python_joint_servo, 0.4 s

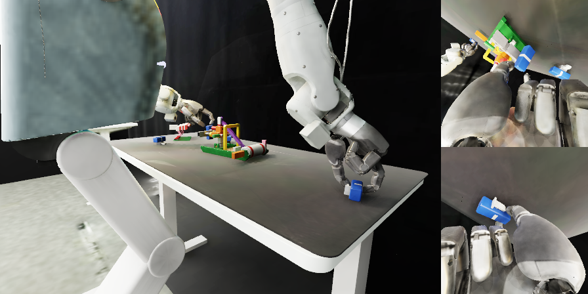R joints 111 -27 -100 84 9 -29 -18, 405 -505 12, 0 1 -100, -27 96 1, 19, tips -35 -82 200, -32 -107 199, -18 -75 101, 2 -78 93, 20 -85 82. L joints 86 -57 -32 97 -68 -28 -7, 471 142 103, 14 -64 -75, 98 20 1, 36, tips -49 78 197, -48 123 198, -21 77 100, 0 79 94, 18 86 83. Camera -139 -683 200, 63 75 -19, 77 -64 0
right.servo_j([1.943, -0.476, -1.742, 1.460, 0.152, -0.509, -0.312])
right.gripper.move(0.019)
right.move_thumb(-0.035, -0.082, 0.200)
right.move_index(-0.032, -0.107, 0.199)
right.move_middle(-0.018, -0.075, 0.101)
right.move_ring(0.002, -0.078, 0.093)
right.move_little(0.020, -0.085, 0.082)
left.servo_j([1.498, -0.992, -0.555, 1.697, -1.185, -0.487, -0.116])
left.gripper.move(0.036)
left.move_thumb(-0.049, 0.078, 0.197)
left.move_index(-0.048, 0.123, 0.198)
left.move_middle(-0.021, 0.077, 0.100)
left.move_ring(0.000, 0.079, 0.094)
left.move_little(0.018, 0.086, 0.083)

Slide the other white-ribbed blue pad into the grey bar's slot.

right.servo_j([2.064, -0.456, -1.775, 1.555, 0.151, -0.488, -0.333])
right.gripper.move(0.000)
right.move_ring(0.002, -0.078, 0.094)
left.servo_j([1.551, -1.070, -0.549, 1.754, -1.163, -0.418, -0.103])
left.gripper.move(0.077)
left.move_thumb(-0.057, 0.059, 0.199)
left.move_index(-0.058, 0.146, 0.199)
